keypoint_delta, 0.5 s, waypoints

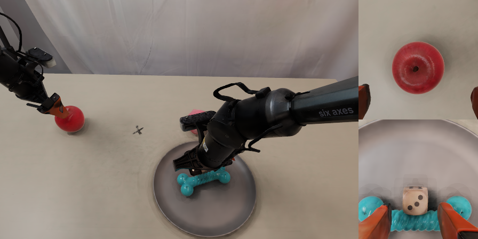R 67 444 280, -9 96 26, 95 0 31, 48. L -342 380 428, 21 94 27, 79 0 -61, 100. Camera 499, 1 71 70, 100 -2 0

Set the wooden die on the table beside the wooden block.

R498536510506501500496501497 L500500501503500494498501502
